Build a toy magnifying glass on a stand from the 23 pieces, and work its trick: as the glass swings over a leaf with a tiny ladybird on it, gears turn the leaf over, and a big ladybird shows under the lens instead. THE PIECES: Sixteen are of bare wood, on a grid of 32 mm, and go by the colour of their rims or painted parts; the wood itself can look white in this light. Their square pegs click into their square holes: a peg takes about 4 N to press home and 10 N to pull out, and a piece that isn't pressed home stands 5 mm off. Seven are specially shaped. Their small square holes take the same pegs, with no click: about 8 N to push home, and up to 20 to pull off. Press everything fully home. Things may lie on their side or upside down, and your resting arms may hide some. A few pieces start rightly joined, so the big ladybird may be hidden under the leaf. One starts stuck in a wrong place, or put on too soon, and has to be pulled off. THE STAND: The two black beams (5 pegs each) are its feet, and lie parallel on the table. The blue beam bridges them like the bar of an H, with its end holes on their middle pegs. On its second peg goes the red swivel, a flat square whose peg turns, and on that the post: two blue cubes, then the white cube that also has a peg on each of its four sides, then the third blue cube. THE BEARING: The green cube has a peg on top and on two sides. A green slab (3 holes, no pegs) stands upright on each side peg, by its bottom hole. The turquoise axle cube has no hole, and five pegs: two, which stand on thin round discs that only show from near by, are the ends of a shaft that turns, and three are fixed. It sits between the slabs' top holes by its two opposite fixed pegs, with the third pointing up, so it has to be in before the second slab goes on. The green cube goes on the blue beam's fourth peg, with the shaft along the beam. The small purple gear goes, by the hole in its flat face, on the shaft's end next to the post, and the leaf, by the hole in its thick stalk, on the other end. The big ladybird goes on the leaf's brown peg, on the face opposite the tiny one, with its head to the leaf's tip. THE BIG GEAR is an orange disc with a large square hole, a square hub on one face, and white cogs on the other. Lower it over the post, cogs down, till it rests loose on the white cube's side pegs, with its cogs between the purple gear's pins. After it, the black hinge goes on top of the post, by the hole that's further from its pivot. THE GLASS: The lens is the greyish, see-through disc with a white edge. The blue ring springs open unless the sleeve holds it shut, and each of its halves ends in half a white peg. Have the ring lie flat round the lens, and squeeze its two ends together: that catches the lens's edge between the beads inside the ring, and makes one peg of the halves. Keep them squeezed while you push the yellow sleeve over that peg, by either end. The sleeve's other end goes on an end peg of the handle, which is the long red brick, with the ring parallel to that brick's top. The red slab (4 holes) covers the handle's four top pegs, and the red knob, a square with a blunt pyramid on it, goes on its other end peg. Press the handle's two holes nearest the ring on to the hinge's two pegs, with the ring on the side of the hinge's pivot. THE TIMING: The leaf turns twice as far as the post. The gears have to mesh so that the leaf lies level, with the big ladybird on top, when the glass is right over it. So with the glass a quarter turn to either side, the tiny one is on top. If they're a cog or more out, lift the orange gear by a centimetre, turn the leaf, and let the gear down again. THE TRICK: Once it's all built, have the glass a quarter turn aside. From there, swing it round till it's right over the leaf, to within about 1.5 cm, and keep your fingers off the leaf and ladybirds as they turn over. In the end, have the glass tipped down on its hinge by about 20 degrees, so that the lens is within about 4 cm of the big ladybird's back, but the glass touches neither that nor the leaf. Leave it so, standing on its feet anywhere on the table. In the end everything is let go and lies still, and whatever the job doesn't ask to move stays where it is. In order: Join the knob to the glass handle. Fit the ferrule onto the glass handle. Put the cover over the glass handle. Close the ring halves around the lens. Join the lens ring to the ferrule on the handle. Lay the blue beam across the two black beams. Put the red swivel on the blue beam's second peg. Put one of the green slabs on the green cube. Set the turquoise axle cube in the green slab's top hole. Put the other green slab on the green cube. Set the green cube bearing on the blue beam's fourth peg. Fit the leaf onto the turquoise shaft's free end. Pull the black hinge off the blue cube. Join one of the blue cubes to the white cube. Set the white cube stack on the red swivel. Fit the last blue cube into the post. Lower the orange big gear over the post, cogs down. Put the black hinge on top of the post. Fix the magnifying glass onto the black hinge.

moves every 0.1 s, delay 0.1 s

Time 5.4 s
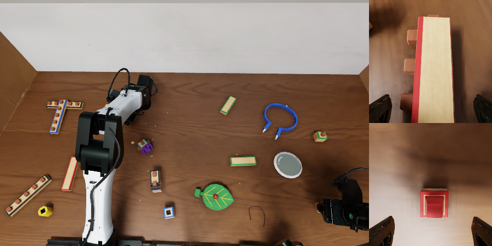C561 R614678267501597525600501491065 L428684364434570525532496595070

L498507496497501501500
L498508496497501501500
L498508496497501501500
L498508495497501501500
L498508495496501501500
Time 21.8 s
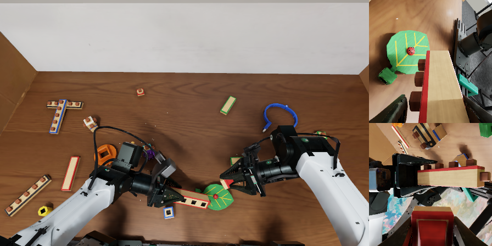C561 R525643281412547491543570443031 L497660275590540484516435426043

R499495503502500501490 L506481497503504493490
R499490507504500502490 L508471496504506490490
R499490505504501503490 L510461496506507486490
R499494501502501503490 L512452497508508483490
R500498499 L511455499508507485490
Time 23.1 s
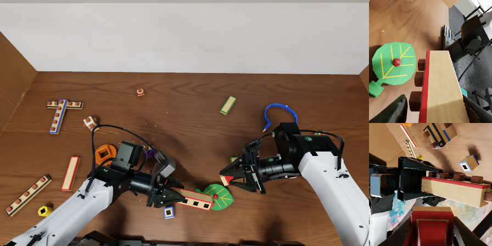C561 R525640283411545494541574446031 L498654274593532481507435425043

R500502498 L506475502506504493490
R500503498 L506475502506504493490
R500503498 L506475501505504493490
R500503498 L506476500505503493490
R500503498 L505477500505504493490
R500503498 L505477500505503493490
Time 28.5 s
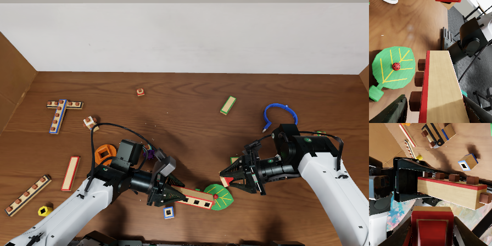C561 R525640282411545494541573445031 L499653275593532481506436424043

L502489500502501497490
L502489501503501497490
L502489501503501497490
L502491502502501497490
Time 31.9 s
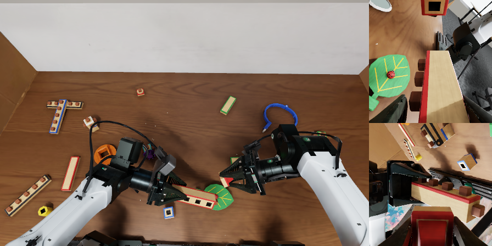C561 R525641282411545493541573446031 L500649275594528480502437422043

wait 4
L499503500500499501490
L498506501499498503490
L497507502499497504490
L497507502500498503490
L497506501500498503490
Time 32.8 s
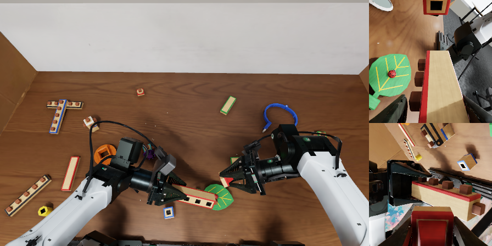C561 R525641282411545493541573446031 L500649275594529480503437422043

L499502499500499501490
L500498498500501499490
L500498498
L500498499
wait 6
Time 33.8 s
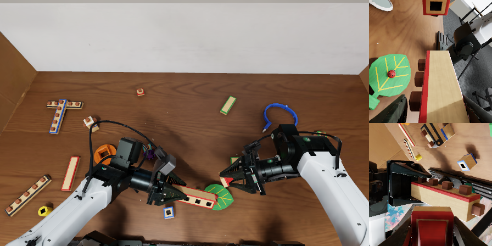C561 R525641282411545493541573446031 L500649275594528480502437422043

hold
hold
L499504501500499501490
L498506502500498502490
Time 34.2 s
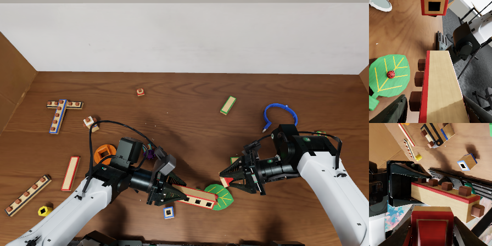C561 R525641282411545493541573446031 L500649275594528480502438422043

L499507502
L499506501
L499507501
L499504500499499501490
L500501498499500500490
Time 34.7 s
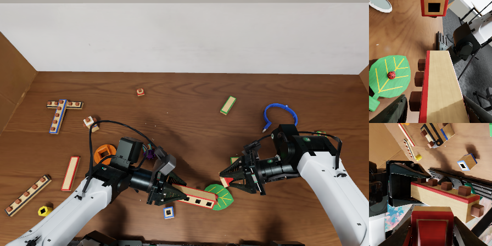C561 R525641282411545493541573446031 L500648275594528480502438422043

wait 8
L499502499
L499502499
L499502499
L499502499
L499502499
L498507500498499502490
L498510500498498504490
L497513500497498505490
L497513500497498505490
L497513500497498504490
L498512499498498504490
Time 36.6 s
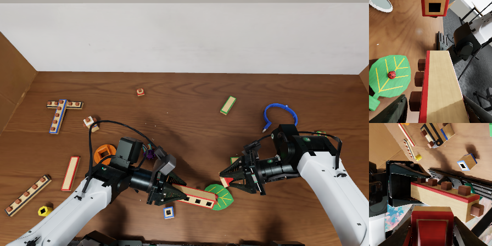C561 R525641282411545493541573446031 L500648275594528480502438422043

L499506498498500502490
L501499499500501499490
hold
hold
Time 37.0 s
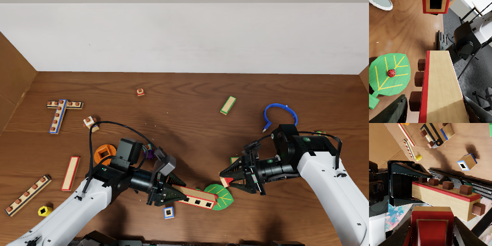C561 R525641282411545493541573445031 L499649274594529480503437422043

hold
hold
hold
R514494540502516520490
R528489580503531541490
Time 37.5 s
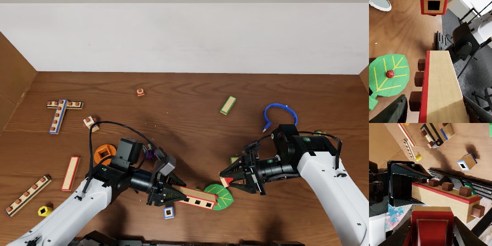C561 R525641283410543495539574445031 L500649274594528480502437422043

R526512581501528538490
R513532543486513529490
R503550517477504520490
R501558513481503513490
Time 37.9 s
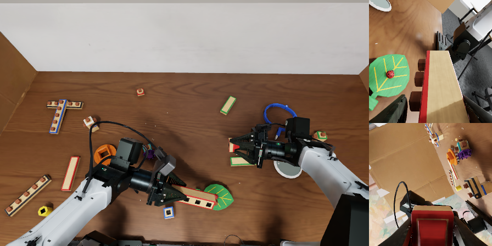C561 R534648311404516524504589454031 L500649274594528480502437422043

R501555504483503510490
R500552497480503509490
R498547488480503509490
R498542483481503509490
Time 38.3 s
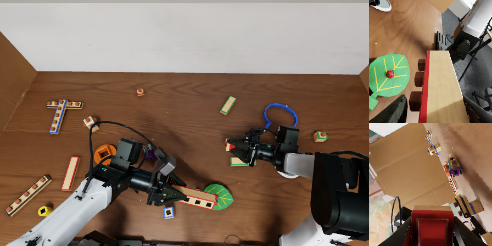C561 R535666318404510527496589455031 L500649274594528480502437422043

R496536474479502509490
R495531470478501509490
R494527463475501510490
R492534454464501511490
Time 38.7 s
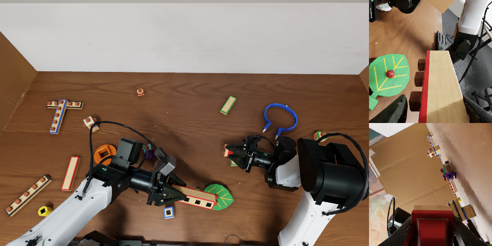C561 R535673315405504530491591460031 L500649274594528479502437422043

R489549440440502515490
R486564423420501518490
R500500500500500500490
R500500500500500500490
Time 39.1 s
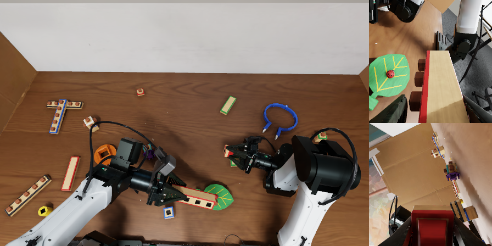C561 R535672316405502532489592461031 L500649274594528479502437422043

R498506492494500501490
R498507490492500501490
R499504493495500501490
R499502493
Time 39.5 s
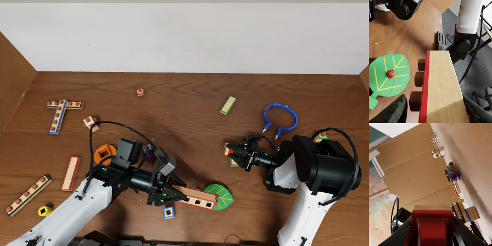C561 R536672316405502531489590459031 L500649274594528479502437422043

R499502493
R499503493
R499503493
R499499487497500501490
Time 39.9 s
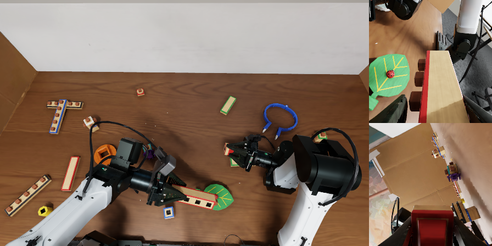C561 R536672316405502531488590458031 L500649274594528479502437422043

R499495481496501502490
R498492474494501503490
R498489471495501503490
R498486470497501503490
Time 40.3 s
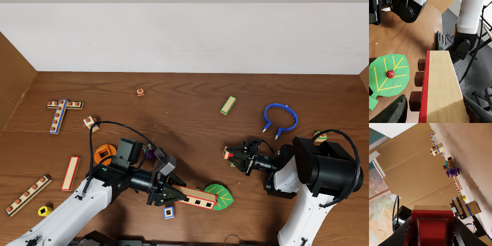C561 R535672312405503531487588454031 L500649274594528479502437422043

R498485470497501501490
R499489478
R500492487
R501495493
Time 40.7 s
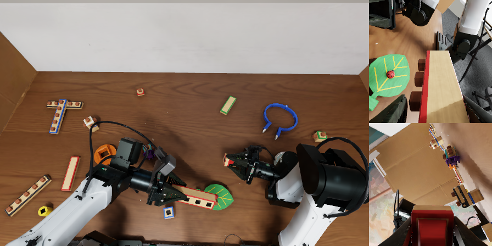C561 R534669305405503531486586450031 L500649274594528480502437422043

R501496493
R501496493
R501496493
R501496493
R501496493
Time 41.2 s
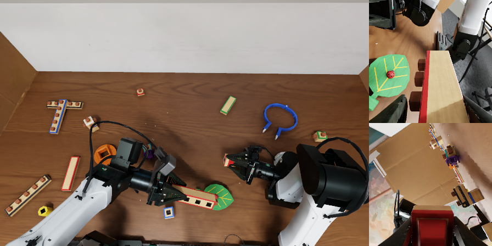C561 R534669305405503532486585450031 L500649275594528480502437422043

R501496495
R501497497
R500498499
hold
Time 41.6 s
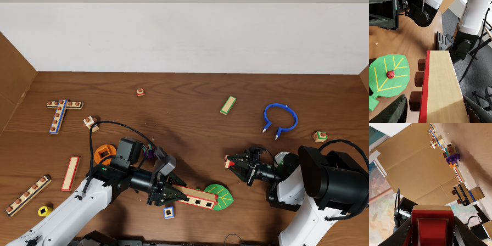C561 R534668304405503532486585450031 L500649275594528480502437422043

hold
hold
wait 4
R498498492501499502490
R496496485500498500490
